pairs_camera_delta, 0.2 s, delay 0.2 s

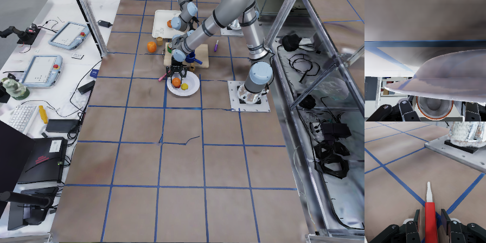R 115 -736 1523, 53 -20 83, 71 63 -31, 36. L -39 -258 1215, -2 99 -15, 100 2 2, 58. Camera 1000, 3 -48 -88

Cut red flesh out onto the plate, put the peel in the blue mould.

R: position x=+0 y=+0 z=+0 rotation rx=-0.1 ry=-0.1 rz=+0.0 grip=-1 | L: position x=+4 y=-24 z=-32 rotation rx=+3.7 ry=+0.5 rz=+0.4 grip=-40
